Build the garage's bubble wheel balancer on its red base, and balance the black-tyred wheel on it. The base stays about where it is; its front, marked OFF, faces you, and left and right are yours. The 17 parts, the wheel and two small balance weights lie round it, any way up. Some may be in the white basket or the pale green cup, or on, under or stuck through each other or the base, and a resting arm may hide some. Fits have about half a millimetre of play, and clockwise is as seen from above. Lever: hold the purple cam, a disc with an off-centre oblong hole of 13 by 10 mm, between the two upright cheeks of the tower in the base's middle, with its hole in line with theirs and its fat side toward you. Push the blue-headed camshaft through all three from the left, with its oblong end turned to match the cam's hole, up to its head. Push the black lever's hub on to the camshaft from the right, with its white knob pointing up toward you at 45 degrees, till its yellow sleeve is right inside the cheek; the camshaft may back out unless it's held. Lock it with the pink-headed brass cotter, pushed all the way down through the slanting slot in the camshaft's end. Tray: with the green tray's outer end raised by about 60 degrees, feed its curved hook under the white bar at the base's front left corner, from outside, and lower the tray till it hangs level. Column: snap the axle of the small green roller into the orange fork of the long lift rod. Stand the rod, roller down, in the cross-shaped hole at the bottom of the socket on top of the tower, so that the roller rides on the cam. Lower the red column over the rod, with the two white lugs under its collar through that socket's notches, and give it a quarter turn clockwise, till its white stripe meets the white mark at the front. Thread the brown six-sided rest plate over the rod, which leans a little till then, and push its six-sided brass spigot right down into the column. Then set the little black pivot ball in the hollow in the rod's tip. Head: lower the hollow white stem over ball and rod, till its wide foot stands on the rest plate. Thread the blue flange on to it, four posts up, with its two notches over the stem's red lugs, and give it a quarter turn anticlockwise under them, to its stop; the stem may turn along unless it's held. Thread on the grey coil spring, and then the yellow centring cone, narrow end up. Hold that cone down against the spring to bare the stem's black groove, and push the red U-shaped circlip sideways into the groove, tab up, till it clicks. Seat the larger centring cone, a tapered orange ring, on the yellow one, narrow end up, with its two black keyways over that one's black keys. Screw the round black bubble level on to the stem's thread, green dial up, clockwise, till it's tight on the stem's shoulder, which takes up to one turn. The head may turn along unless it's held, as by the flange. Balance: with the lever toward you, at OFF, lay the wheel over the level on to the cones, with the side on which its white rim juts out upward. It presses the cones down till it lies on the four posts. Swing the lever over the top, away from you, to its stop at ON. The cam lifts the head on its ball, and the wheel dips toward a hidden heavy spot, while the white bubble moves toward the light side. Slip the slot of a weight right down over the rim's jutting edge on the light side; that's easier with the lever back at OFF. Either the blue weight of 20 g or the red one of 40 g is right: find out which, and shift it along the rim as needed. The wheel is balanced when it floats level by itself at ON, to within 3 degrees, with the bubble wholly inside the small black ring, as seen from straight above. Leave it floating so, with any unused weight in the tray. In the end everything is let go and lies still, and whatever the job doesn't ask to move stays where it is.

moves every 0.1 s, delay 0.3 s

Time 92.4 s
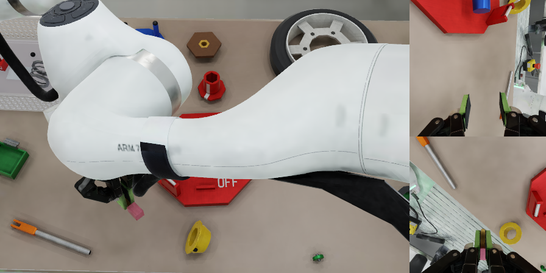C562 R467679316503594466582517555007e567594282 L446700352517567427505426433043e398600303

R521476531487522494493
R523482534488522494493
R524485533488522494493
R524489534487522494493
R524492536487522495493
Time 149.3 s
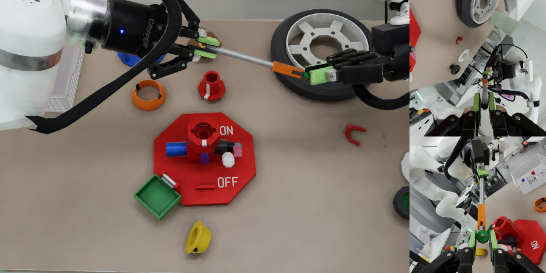C562 R538659357402509482492566575019e600583273 L502648363591542507529427562011e403581255

R495498501
R494498502
R495498502
R496499501
R498499501
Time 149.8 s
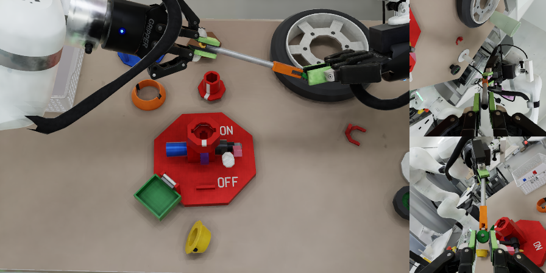C562 R536658357402508482491566574019e600583273 L502648363591542507529427562011e403581255

hold
hold
hold
hold
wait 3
R498499500
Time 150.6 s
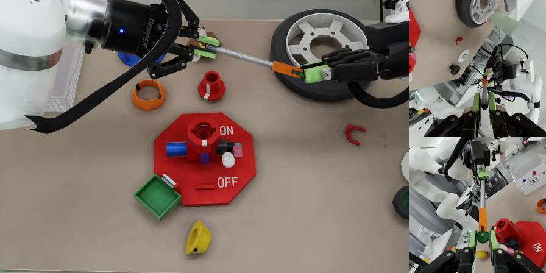C562 R536658358402508482492566574019e600583272 L502648364591542507529427562011e403581255

R497499500
R495499500
R494498500
R492498500
R491497500 L502500498
R491497499 L502500498
R492496499 L504500497
R493497499 L505500497
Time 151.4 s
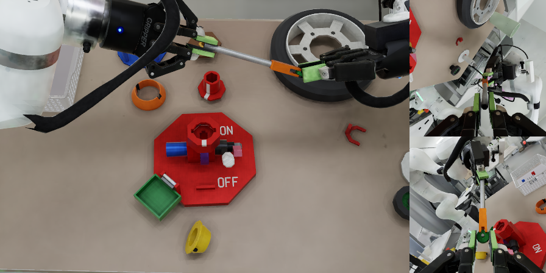C562 R534658358402509482493566574019e600583272 L501648364590542507529427562011e403581255

R493497500 L505501497
R493497500 L505501497
R493497500 L505501497
R494497500 L505501497
R494497500 L505501497
R494497500 L505501497
R494497500 L505501497
R494497500 L505501497
R494497500 L505501497
R494497500 L505501497
R494497500 L505501497
R494497500 L505501497
R493497500499499501490 L505501497
R493497500 L505501497
R492497501 L505501497
R491496501499500502490 L505501497
R490496501 L505501497
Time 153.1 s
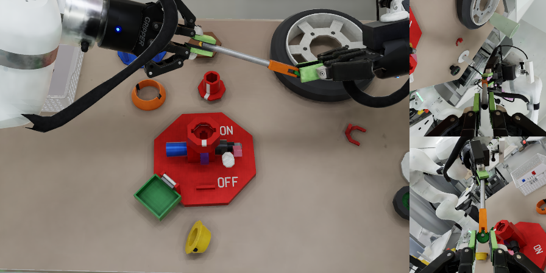C562 R534658358402509482492567574019e599583272 L500648364590542508529427562011e403581255

R489496501 L506501496
R489496501 L507501495
R489495501 L507501495
R490495501 L508501495
R491496501 L508501495
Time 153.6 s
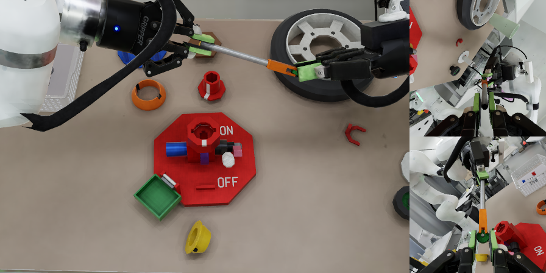C562 R533657358402508482492567573019e599583272 L500648365590542508528427562011e402581255

R493496501 L508501495
R493496501 L508501495
R493496501 L507501495
R493496501 L507501495
R493496501 L507501495
R494497501 L507501495
R494497501 L507501496
R494497501 L507501496
R494497502 L507501496
R494497502 L507501496
R495497502 L507501496
R495497502 L506501496
R495497502 L506501496
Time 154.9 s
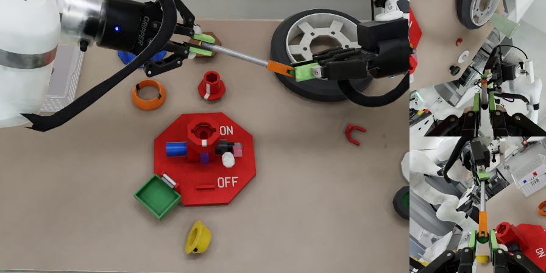C562 R531657358402508482492567573019e599583273 L500648364590542507529427562011e402581255

R495497502 L506501496
R495497502 L506501496
R495497502 L506501496
R495497502 L506501496
R496497502 L506501497
R496497502 L505501497
R496497502 L505501497
R496497502 L505502497
R496497502 L505502497
R496497502 L505502497
R496497502 L505501497
R495497501498500502490 L505501497
R495498501497500502490 L505501497
R494498500496500503490 L505502496
R494498500496500503490 L506501496
R494497500 L506501497
R494496501 L506501497
R495496501 L506501497
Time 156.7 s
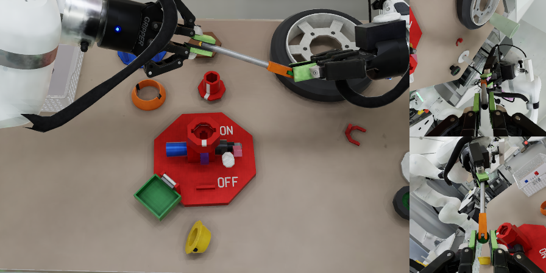C562 R531657358402505482491571570019e599584273 L500648364590542508529427562011e403581255

R495496501 L506501497
R495496501 L506501496
R495496501 L506501496
R495496501 L506501496
R495496501 L506501496
R495496501 L506501496
R495497501 L506501496
R495497501 L506501496
R495497501 L506501496
R495497501 L506501496
R495497501500500501514 L506501496
R495497501500500501512 L506501496
R495497501500500501512 L506501496
R498500500500499499506 L502500500
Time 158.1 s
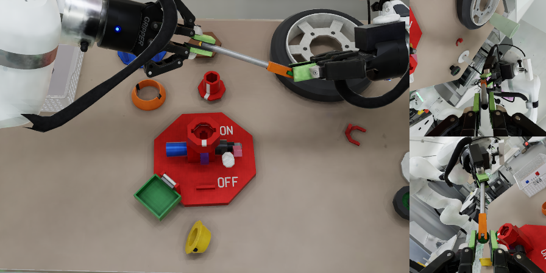C562 R531657358402504482490571570019e599584274 L500648364590542508529427562011e403581255

R503501500 L496499504
R502500499
hold
hold
hold
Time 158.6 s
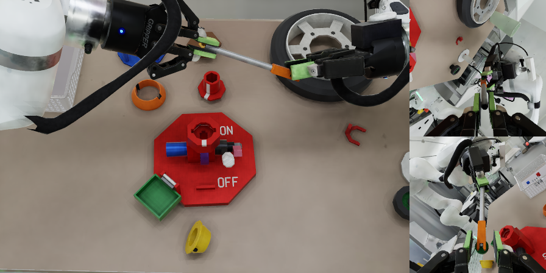C562 R529656358402504482490571569031e599584274 L502649363591542507529427562011e403581255

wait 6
R505501500
R510501500
R519502500
R524504500 L500499500
R519504500 L500496498503502507490
R510503500 L499493497505504513490
R502501500 L499489495507506519490
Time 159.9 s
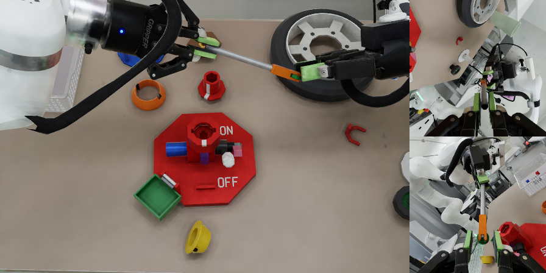C562 R536657358402504482490571569031e600584274 L502649363591542507529427562011e403581255

L497491494509508521490
L496493492509508523490
L496493490509507523490
L495497488509507523490
L495499488509507523490
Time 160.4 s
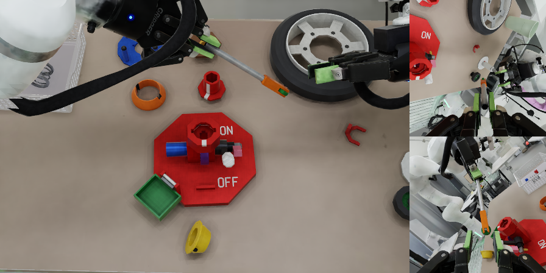C562 R539658358402504482490571569031e601584275 L501644360573568505559433545011e403581251

L494502488509507524490
L495503489509507524490
L495506490509507523490
L495508491509508523490
L496510494509507522490
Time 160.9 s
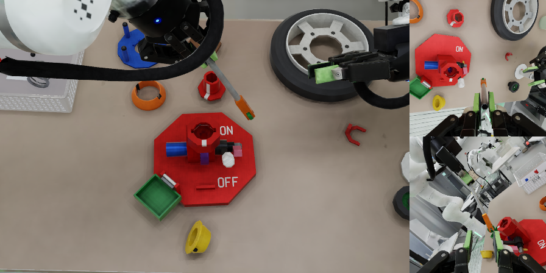C562 R539658358402504482490571569031e601584275 L498644353535593514590463521011e406581247

L497510496509506521490
L497509499506504515490
L498506500504503510490
L498502502501501504490
hold
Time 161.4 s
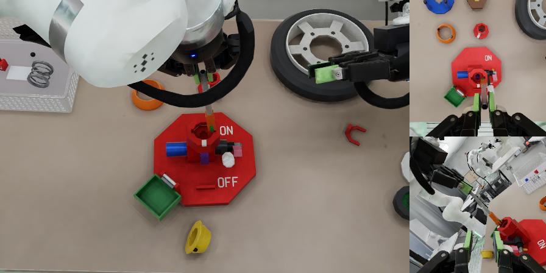C562 R539658358402504482490571569031e601584275 L497649349504596526600494506011e408582248

hold
hold
hold
hold
hold
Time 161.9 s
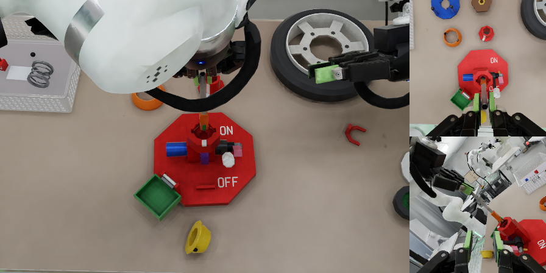C562 R539658358402504482490571569031e601584275 L497649350502596526600496506011e409582249

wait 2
L500504500
L500508500
L500512500
L500512501501501500490
L500510501
L500506501
L500505501
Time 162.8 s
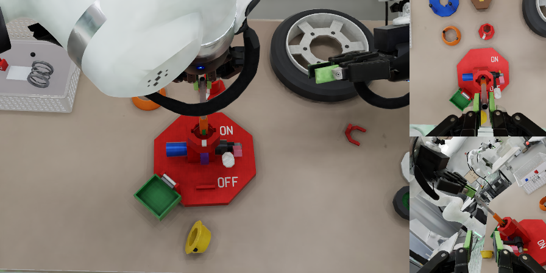C562 R539658358402504482490571569031e601584275 L497653349502597526600496505011e409582249

L500506501
L500505501
L500505501
L500504500
L500505500
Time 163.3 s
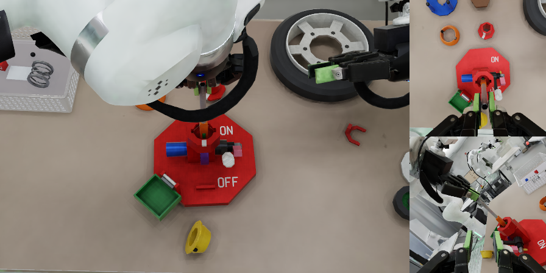C562 R539658358402504482490571569031e601584275 L497656350502596526600496505011e409582249

L500504501
L500503500
L500502500
hold
hold
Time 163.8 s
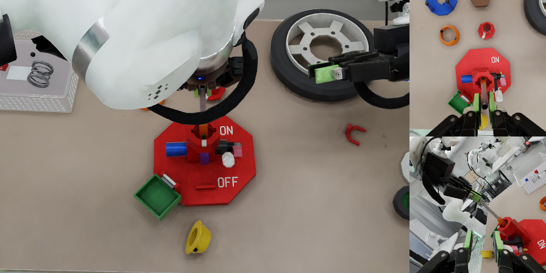C562 R539658358402504482490571569031e601584275 L496658350502596526600496505011e409582250

L500503500
L500506500
L500510500
L500513500
L500512500
L500509500
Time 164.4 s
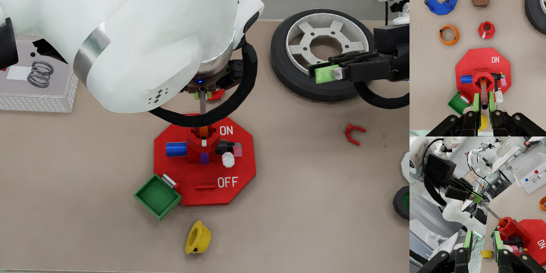C562 R539658358402504482490571569031e601584275 L496659350502596527600496505011e409582250

L500505500
L500503500
hold
hold
hold
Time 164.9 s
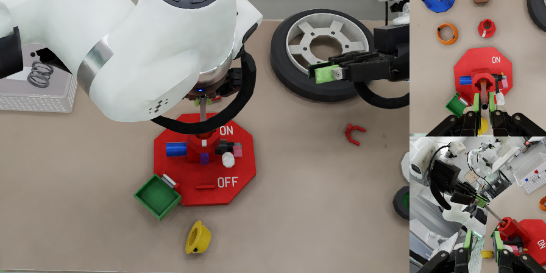C562 R539658358402504482490571569031e601584275 L497663349502596527600496505011e409582250

hold
L500501500500501500516
L500501501500501499516
L499501501500500499516
L500500500500500500509
L500498499
hold
